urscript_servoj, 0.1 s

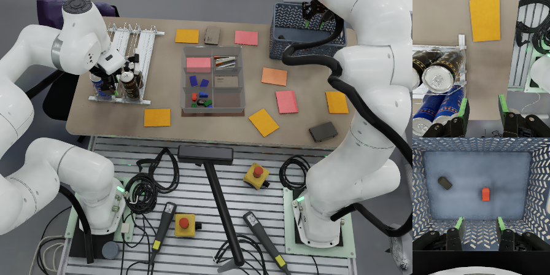R joints 11 19 -9 -93 3 113 5, 651 -379 155, 0 -1 -100, -5 -100 1, 46. L joints -16 -48 1 -154 2 106 69, 290 337 190, 0 0 -100, -99 -11 0, 46. Camera -281 -1 1082, 41 2 -91, 6 -100 1
servoj([0.1898, 0.3301, -0.1575, -1.6311, 0.0533, 1.9762, 0.0932]) # right
rq_move(120) # right
servoj([-0.2768, -0.8338, 0.0259, -2.6946, 0.0361, 1.8569, 1.2023]) # left
rq_move(122) # left

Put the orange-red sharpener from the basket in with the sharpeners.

servoj([0.1602, 0.4147, -0.1566, -1.6301, 0.0724, 2.0606, 0.0129]) # right
rq_move(122) # right
